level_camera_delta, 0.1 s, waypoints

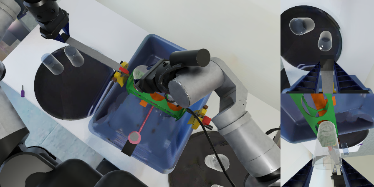R 7 637 248, -38 86 34, -69 -2 -72, 60. L -303 717 437, -1 100 -1, 51 1 86, 30. Camera 935, 0 96 27, 100 0 0

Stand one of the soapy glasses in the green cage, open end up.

R499503508501501499459 L499500500499500499470
